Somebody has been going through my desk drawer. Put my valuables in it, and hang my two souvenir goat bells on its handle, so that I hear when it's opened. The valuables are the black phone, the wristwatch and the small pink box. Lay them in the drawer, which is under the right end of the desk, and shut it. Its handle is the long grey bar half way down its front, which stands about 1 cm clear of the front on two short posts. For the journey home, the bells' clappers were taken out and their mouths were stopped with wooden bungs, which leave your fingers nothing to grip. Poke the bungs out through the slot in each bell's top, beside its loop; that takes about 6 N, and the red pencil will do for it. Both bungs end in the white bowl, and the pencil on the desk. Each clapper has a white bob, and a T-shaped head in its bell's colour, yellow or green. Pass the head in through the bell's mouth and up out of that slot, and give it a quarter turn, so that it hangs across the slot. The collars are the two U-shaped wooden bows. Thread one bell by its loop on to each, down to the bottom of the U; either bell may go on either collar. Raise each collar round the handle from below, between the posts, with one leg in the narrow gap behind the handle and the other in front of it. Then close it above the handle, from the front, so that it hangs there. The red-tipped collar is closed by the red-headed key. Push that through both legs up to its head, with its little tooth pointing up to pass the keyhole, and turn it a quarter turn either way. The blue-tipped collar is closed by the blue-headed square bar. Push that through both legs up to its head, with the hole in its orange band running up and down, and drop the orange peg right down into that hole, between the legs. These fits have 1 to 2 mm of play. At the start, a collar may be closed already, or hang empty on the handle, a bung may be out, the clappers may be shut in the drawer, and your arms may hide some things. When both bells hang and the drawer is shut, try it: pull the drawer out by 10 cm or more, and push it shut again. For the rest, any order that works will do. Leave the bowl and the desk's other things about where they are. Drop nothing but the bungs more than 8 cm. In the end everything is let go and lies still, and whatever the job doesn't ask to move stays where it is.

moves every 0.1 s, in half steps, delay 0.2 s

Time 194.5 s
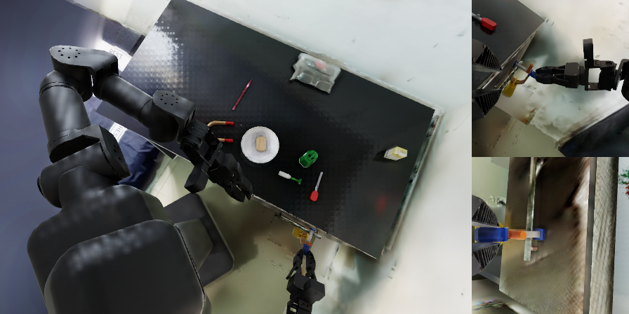C578 R562732214530562573592500461017e483670114 L508686261556558440422562487021e396640334

R499500486499502497521 L478476616559522508500
R490498475501500498515 L478478625559518508500
R479492461502502501510 L485482632556512508500
R475482457504502505500 L487486635555508510500e500490500
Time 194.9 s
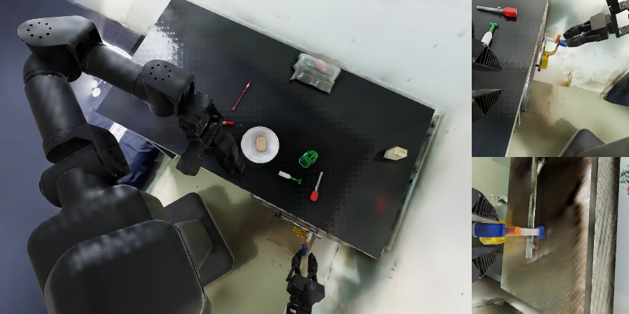C578 R562732212531561572592500461033e482669113 L501683282539583460419552527022e397624338

R481438489517506515500 L496490633550504510505
R491398523529512522500e465512511 L502494630546500509505
R500374542535514524506e471530529 L509508627540498511505e528592501
R502370543536516525506 L513516628540496511500e538592500
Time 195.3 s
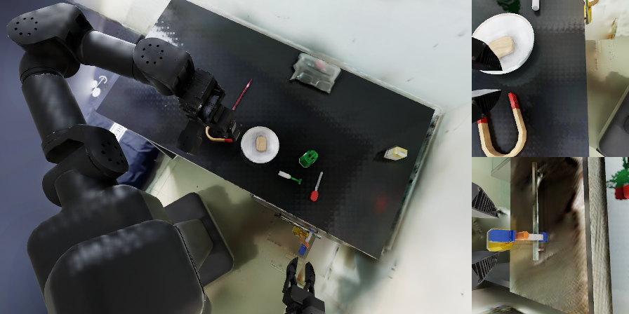C578 R557724208528558577590512458039e476666110 L497682310529596494417528548024e398623338

R502370546535514524507 L519532622538494511500
R501374548532512524500 L520538620539494512500
R499382556525506520505 L514522565520496505500
R496390561520502517500 L507502516e504486505
